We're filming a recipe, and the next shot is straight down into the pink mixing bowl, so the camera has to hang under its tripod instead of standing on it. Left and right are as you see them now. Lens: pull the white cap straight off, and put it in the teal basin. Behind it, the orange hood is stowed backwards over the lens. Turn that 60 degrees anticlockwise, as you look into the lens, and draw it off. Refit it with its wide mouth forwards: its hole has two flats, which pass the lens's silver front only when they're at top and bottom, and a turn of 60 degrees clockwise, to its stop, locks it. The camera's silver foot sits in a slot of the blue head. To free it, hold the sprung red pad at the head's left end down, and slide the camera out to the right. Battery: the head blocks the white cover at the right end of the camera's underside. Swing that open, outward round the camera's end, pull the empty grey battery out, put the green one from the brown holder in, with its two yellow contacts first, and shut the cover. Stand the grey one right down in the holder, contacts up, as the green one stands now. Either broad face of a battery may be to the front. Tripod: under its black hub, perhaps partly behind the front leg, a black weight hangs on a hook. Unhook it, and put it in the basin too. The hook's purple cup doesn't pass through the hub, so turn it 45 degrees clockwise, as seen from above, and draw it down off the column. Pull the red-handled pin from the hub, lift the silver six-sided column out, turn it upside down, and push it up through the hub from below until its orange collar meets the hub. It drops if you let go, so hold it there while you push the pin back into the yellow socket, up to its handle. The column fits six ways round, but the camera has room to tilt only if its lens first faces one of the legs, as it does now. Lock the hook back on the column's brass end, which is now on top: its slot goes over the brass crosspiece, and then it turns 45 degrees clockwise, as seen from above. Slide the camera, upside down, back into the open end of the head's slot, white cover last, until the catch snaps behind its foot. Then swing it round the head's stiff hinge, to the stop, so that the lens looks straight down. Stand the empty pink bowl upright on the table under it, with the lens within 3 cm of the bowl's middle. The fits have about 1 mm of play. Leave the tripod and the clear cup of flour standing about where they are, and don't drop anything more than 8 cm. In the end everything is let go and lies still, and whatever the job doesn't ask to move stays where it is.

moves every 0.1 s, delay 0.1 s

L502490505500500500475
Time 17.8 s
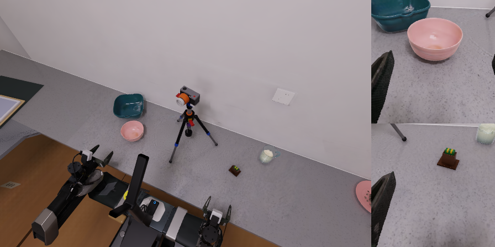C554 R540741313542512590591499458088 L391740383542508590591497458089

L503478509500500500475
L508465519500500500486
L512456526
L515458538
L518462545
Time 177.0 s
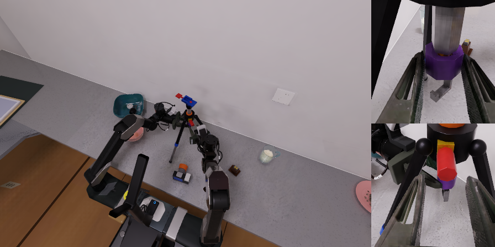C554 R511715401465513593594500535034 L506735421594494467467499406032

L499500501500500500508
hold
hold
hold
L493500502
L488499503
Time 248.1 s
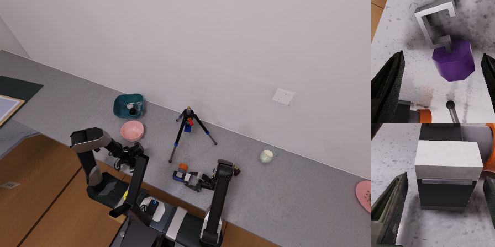C554 R502781356408522532533501594066 L433783373528596502488502599069

R497501499 L500504499
R498501499 L500502499
R499501500500500499460 L500501500500500501460
R500501500500500499460 L500501500500500501460
R500500500500500500460 L500501499500500500460
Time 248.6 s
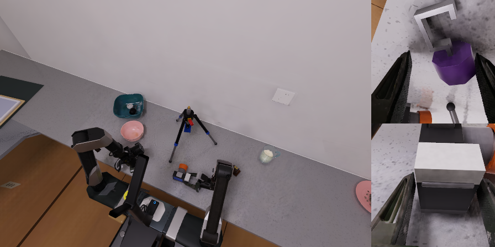C554 R501781356408522532533500594047 L433784373528596502488502599046

R500500500500500500460 L500501500500500500463
R500500500500500500460 L500501500500500500467
R500500500500500500460 L500501500500500500467
L500501500500500500467
L500501500
L499500500
L499500500
L499500500
L499500500
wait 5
L500500499500506500490
L500500499500511500490
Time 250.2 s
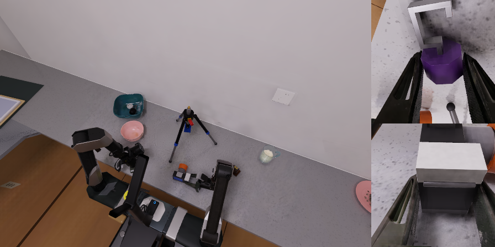C554 R501781356408522532533500594042 L434784373528596502489501599034

L501499500500514500490
L500499501500515501490
L500499502500511501490
L500499502500508500490
L501499502500504500490
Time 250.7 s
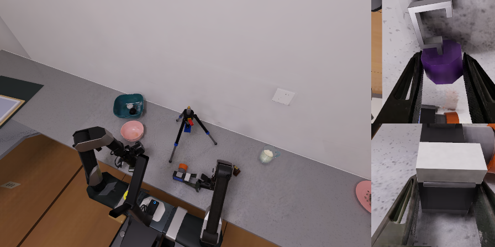C554 R501781356408522532533500594042 L434784372527596494515502599034

L501499502
L501499502500500500515
L501499502500500500515
L501499502500500500512
L501499502
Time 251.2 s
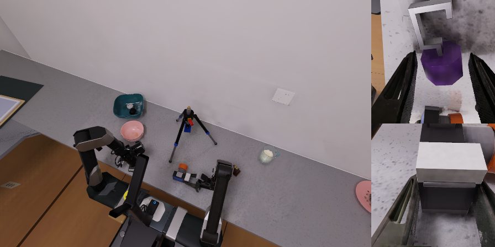C554 R501781356408522532533500594042 L433784372527596494516502599046

hold
hold
hold
L500499500501496500500
L498499500501492500500
L497500499501489501500
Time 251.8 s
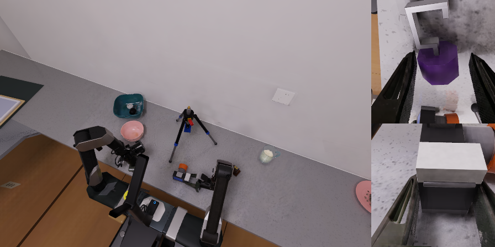C554 R501781356408522532533500594042 L433785373526596496510502600046

L496500498501488501500
L497500497501491500500
L497500497501492500500
L499500498500496500500
L500499498
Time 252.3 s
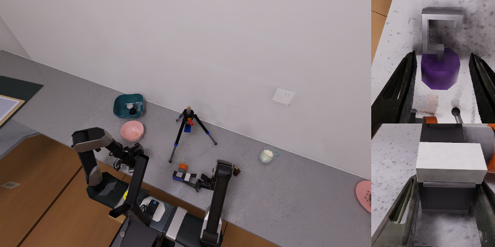C554 R501781356408522532533500594042 L431785373525597501492501600046

hold
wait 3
L501500498500500500493
L501501496500500500493
L501501497500500500495
hold
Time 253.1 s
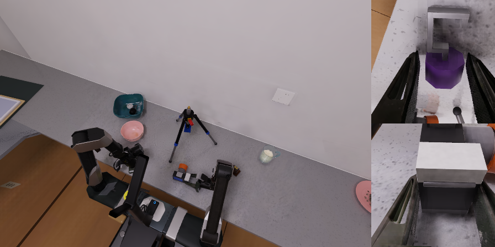C554 R501781356408522532533500594042 L432785372525597501493501600041

L500501500500500501460
L500501500500500501460
L500501500500500500469
L500500500500500500469
L500500500500500500469
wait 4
L501489501
L503479502501501499490
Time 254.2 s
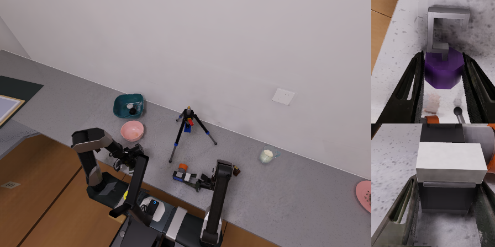C554 R501781356408522532533500594042 L432784371524597501493501600031

L514468508505504494490
L522463513509507492490
L529460518512508489490
L532459520513510488490
L533458520514510488490
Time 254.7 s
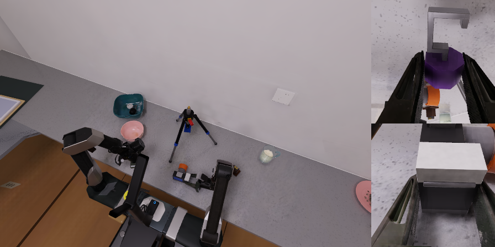C554 R501781356408522532533500594042 L440770377535593509502490599031

L533457521515509488490
L536458522516508488490
L539459524516508488490
L541459525516508489490
L541460526516507489490
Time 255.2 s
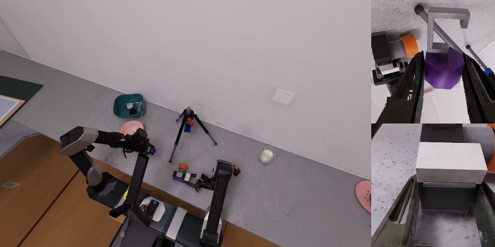C554 R501781356408522532533500594042 L459748388556579526515460590031

L538460525516506490490
L535460524517505491490
L527466519514504493490
L521473514510503494490
L511486508521516506490
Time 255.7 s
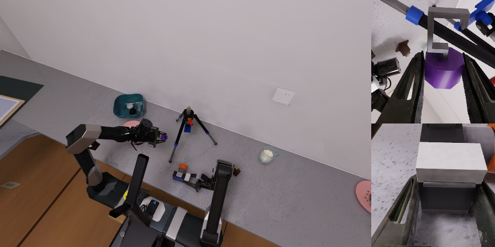C554 R501781356408522532533500594042 L474731397569562537516437576031

L504495504535529517490
L501499502538532521490
L501499501538532521490
L500499501538531521490
L500500501538532521490
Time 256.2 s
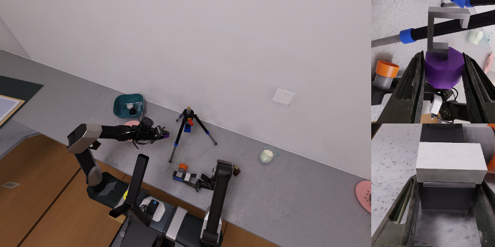C554 R501781356408522532533500594042 L475730398570560539563423506031

L500500500537532521490
L501499501538532521490
L511486508527519510490
L521473514516507498490
L529460520516503492490
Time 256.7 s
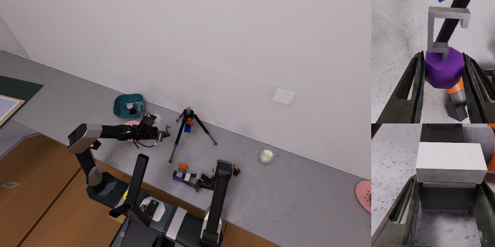C554 R501781356408522532533500594042 L478726401573555541566462434031

L531455523518502491490
L529452524519501491490
L527452524519501492490
L528453525519500492490
L530455526519499492490
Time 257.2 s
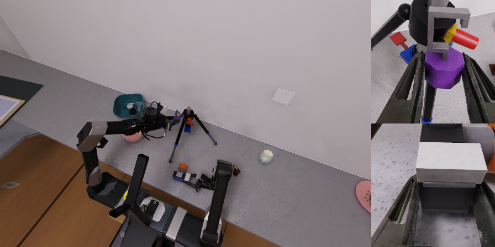C554 R501781356408522532533500594042 L493703411580529552558478422031

L531459526519498492490
L530461527519497492490
L524472523516496494490
L519481520513496495490
L510496512508498497490
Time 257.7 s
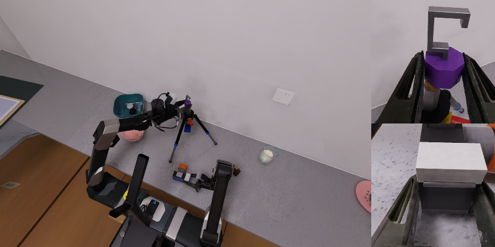C554 R501781356408522532533500594042 L506687421580503560560495420031

L503506507503499498490
L499508503
L498506503
L498505503
L498504503
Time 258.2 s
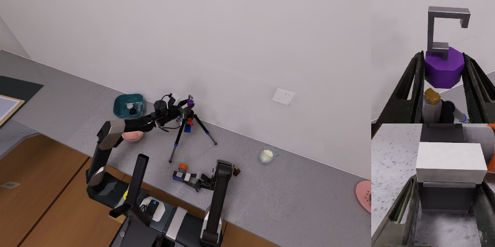C554 R501781356408522532533500594042 L508691422580501560560496420031

L497503503
L497504502
L497502502
L497499502
L497498503
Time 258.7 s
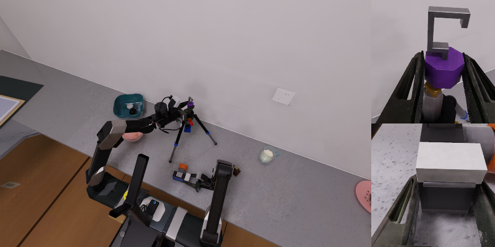C554 R501781356408522532533500594042 L508694422580501560560497420031

L497497503
L497497503
L497497502
L498496502
L498497502
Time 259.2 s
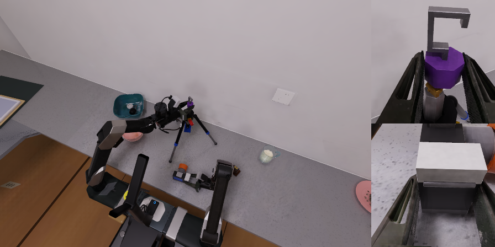C554 R501781356408522532533500594042 L508694422580501560560496420031

L499499501
hold
hold
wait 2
L498501501
L496503502500499499490
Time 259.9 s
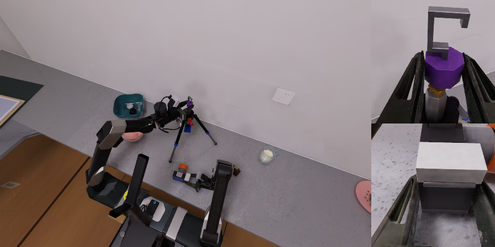C554 R501781356408522532533500594042 L507693423580500561561496421031

L496505502
L498507501
L499506501
L499504501
L499502501
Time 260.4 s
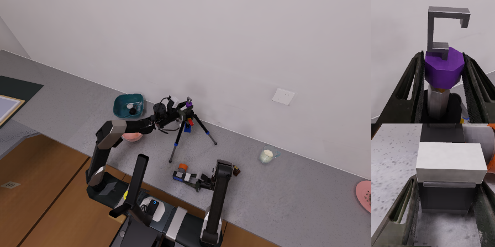C554 R501781356408522532533500594042 L506695423579500561561496421031

hold
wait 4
L501503500500500501490
L502505499
L502506499500500502490
L502507499
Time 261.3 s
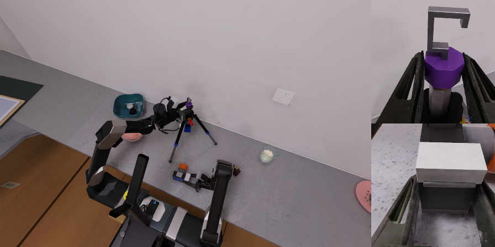C554 R501781356408522532533500594042 L506696423579500561561496421031

L502507498
L502508498
L502507499
L501507501
L501508500
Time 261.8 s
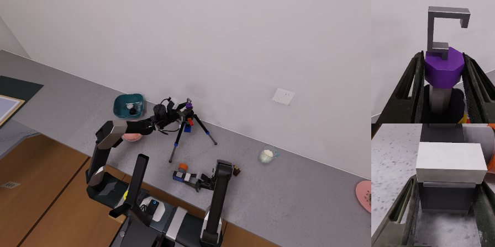C554 R501781356408522532533500594042 L506697423579500561561497421031

L501509500
L501509500
L501507500
L501507500
L501506500
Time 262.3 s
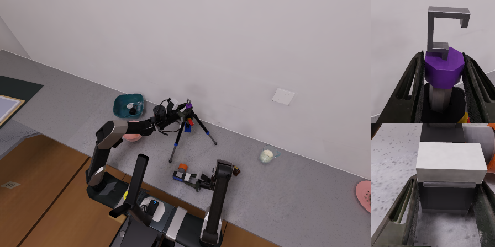C554 R501781356408522532533500594042 L506698423579499561561497421031

L502506500
L502505501
L501505500
L501504500
L501503500
L501503500
L500502500
L501502500
L501502500
L500502500
hold
L501502500
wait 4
L500501500499504500490
L500500499499509500490
L499500500499512500490
L498500500499513500490
